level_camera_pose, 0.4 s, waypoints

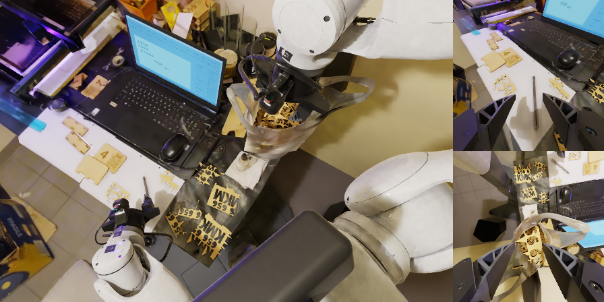R 114 462 250, 0 100 0, -76 0 65, 51. L -268 766 99, -20 75 63, 95 0 31, 61. Camera 848, 0 95 32, 100 0 0
R529615312500600500424500565051 L433692275480575563595500531061

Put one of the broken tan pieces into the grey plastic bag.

R532616320500600500423500564037 L437696277481576561595500530060
